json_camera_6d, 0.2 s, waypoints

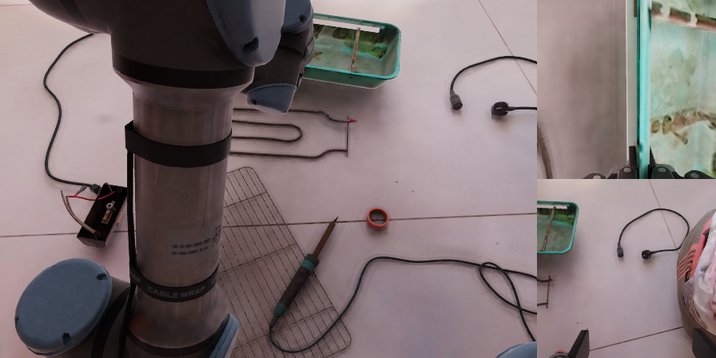R 428 -182 480, 9 11 99, 98 14 -10, 88. L 71 -257 967, 13 3 99, 18 -98 1, 9. Camera 715, 0 -59 -81
{"right": {"position": [0.428, -0.182, 0.480], "rotation": [0.149, -0.985, 0.092, 0.985, 0.139, -0.103], "gripper": 0.088}, "left": {"position": [0.071, -0.257, 0.967], "rotation": [-0.974, -0.182, 0.134, 0.184, -0.983, 0.010], "gripper": 0.009}}

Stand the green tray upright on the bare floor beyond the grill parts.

{"right": {"position": [0.428, -0.182, 0.480], "rotation": [0.149, -0.985, 0.092, 0.985, 0.139, -0.103], "gripper": 0.088}, "left": {"position": [0.080, -0.246, 0.997], "rotation": [-0.982, -0.151, 0.112, 0.153, -0.988, 0.004], "gripper": 0.000}}
